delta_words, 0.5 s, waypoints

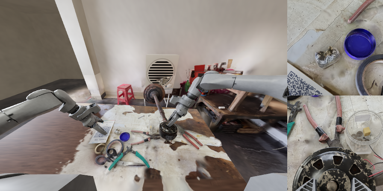R 198 483 426, -43 90 -8, 28 21 94, 45. L -301 514 409, 35 91 24, 55 0 -83, 119. Base. Camera 667, 0 50 87, 100 0 0

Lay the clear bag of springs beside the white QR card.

R down 2 tipaway 0 open 18 L right 0 B500500500
